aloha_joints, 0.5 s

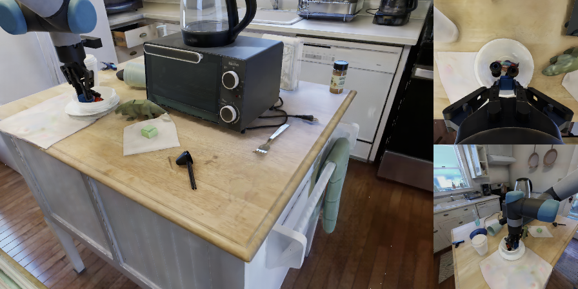R joints -168 -68 110 -132 -90 15, 510 250 65, 1 0 -100, -4 -100 0, 30. Camera 10 -547 411, 71 44 -55, 51 -86 -4
[-2.924, -1.193, 1.920, -2.305, -1.573, 0.257, 0.35]

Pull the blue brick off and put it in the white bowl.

[-2.923, -1.194, 1.923, -2.304, -1.572, 0.257, 0.00]
